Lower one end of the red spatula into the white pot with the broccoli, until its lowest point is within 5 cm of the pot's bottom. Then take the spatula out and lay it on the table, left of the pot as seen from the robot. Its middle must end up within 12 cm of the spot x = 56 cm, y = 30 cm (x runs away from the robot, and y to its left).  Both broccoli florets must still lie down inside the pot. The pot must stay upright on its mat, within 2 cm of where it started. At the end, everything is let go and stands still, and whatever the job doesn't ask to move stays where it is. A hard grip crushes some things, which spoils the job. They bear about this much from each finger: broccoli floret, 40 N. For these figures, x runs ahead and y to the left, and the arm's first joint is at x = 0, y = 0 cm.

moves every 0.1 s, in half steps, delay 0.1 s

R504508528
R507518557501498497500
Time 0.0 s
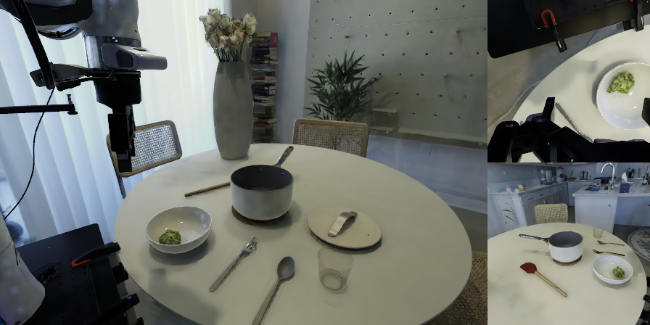C522 R444549365495600492470506595083e342459319

R510520566
R510524583503500497500
R513526591
R514526601503500497500
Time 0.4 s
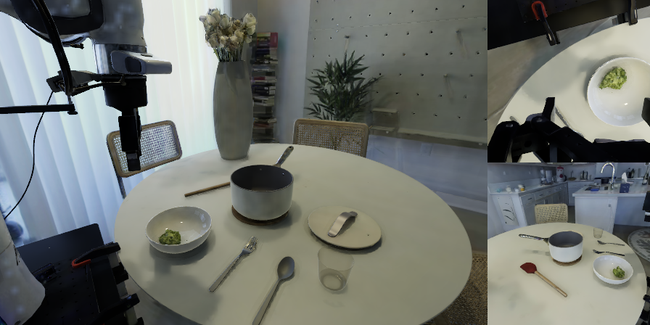C522 R446553374498600493468506595083e346457321

R516526607
R517526609504500499500
R519528610504500499500
R519528610504500499500
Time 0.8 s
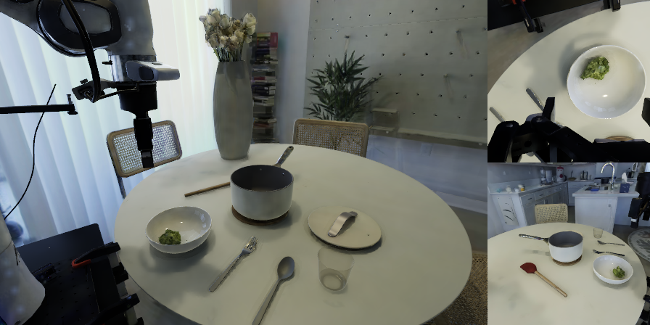C522 R447557388500600494467505594083e355452325

R519530610504500499500
R517530610504500499500
R516530613504500499500
R516532613504500499500
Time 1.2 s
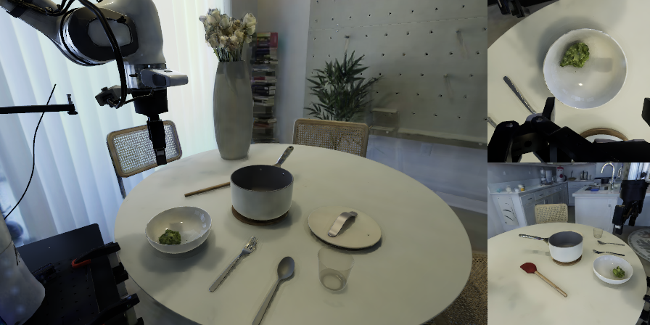C522 R450562401503600495465505594083e365448332

R516532613506500498500
R516534611
R517534610506500498500
R519534610505498496500
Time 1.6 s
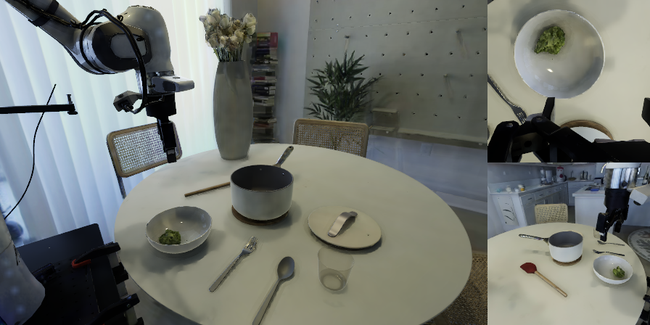C522 R451566416504600498464504593083e375446341

R519536610505498496500
R521536607502498495500
R522536605502498495500
R522538607502498493500
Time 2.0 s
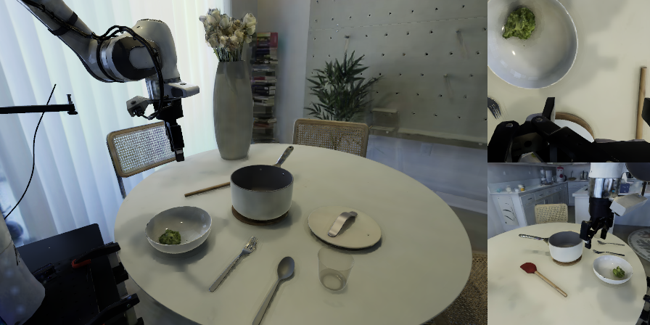C522 R453571430507600500462502593083e385447349

R522540607504496492500
R522542607504496492500
R522544605506496492500
R522546605506496492500
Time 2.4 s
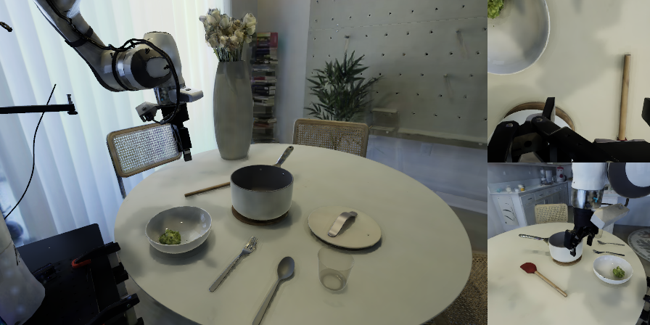C522 R455577444510599502459502591083e395449357

R522546605506496492500
R520548599507496491500
R519546591507496491500
R518542576506496492500
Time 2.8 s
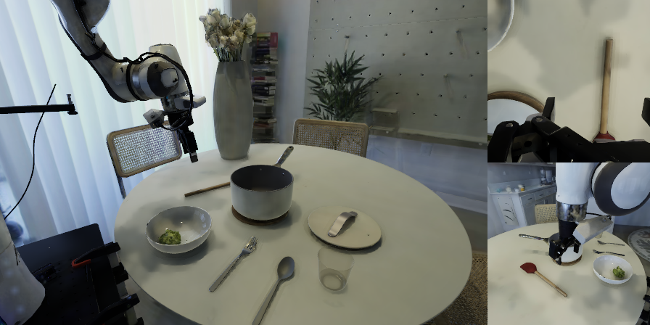C522 R457584457514599506457501590083e404453365

R518536564505496490500
R518526551504498492500
R516522539506498492500
R515520531506498492500
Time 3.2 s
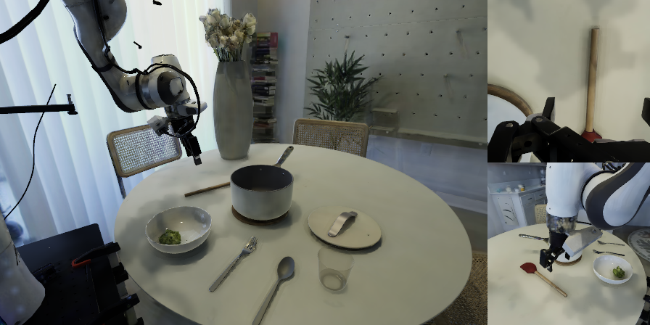C522 R458589464516598508454500589083e409457371

R515518524505498490500
R512518521503498490500
R511516519504498492500
R509514520504498492500
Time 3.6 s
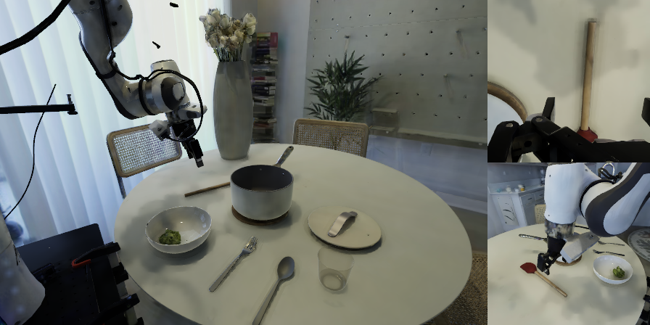C522 R458592466519598510453500588083e410459373

R510514518504498492500
R509508514504500494500
R508504512
R510500509
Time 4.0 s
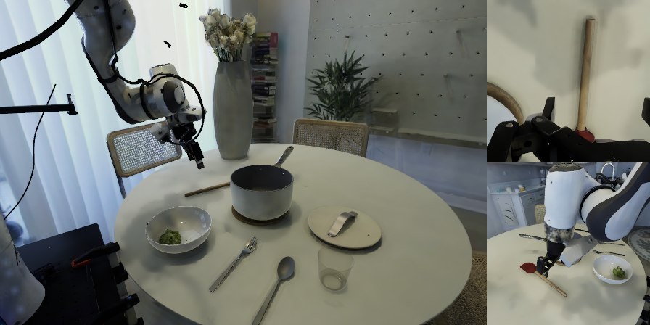C522 R458594467521597512452500588083e411460374

R509498507
R509498507
R507498508
R506498506
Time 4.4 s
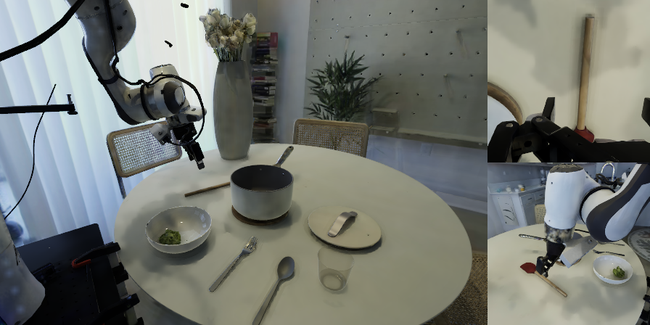C522 R459593468521597512452499588083e411460375

R504500505
hold
hold
hold
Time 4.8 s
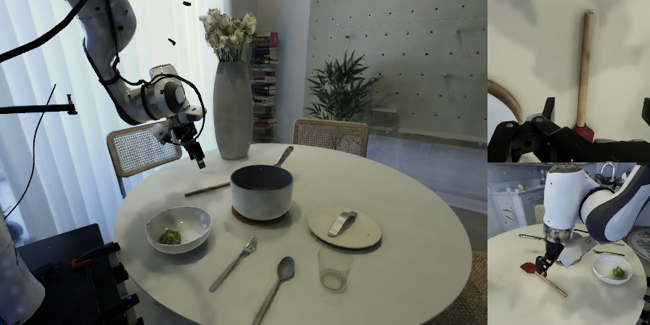C522 R460593468522597513452500588083e411460375

hold
hold
R512524504500498500461
R525550510500498500461
R533576516500500500462
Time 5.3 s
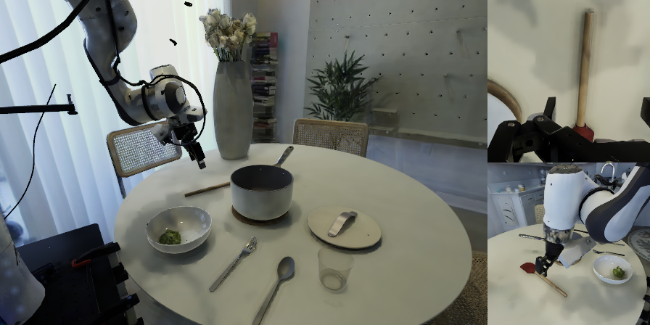C522 R461595468523597513452500588073e413462377

R537594521500500500472
R528576520500500500480
R522572520500500500489
R519566519
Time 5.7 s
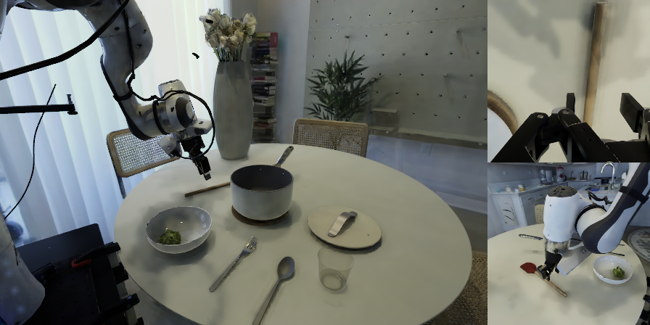C522 R465607470523597512452500588044e418468383

R516560516
R513558514
R510548511
R507538508
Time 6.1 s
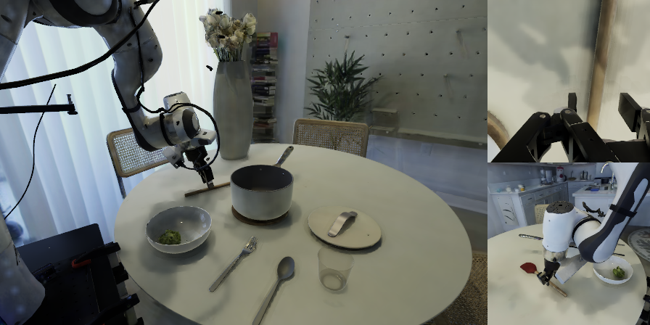C522 R467616471523597512452500587044e420474387

R505522507500500500488
R504510505500500500488
R504500505500502500490
R503496503
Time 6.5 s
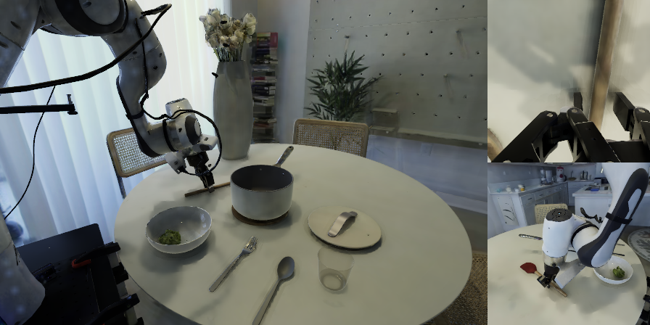C522 R467619472522597512451500587032e422477389

hold
hold
hold
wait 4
R499500498500500500468
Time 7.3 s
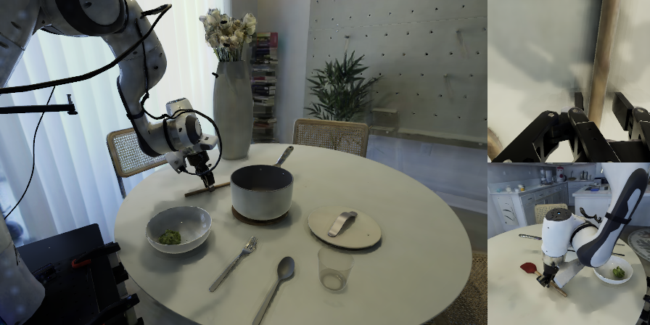C522 R468619472523597513452500588032e422477389

R499500498500500500468
R499500498500500500470
R499500498500500500479
R499500498500500500485
